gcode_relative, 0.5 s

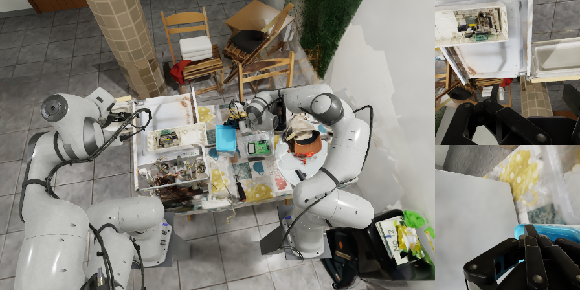R 596 -37 153, 41 70 -59, -11 -60 -79, 0. L 352 407 593, 49 -2 -87, -1 100 -3, 88. Camera -174 32 1330, 47 -1 -88, -5 -100 -2

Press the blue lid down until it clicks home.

T1 G91 G1 X-5.7 Y-2.6 Z-28.7 A0.0 B0.0 C0.0 S0.0
T2 G91 G1 X0.0 Y0.0 Z0.0 A0.0 B0.0 C0.0 S88.8
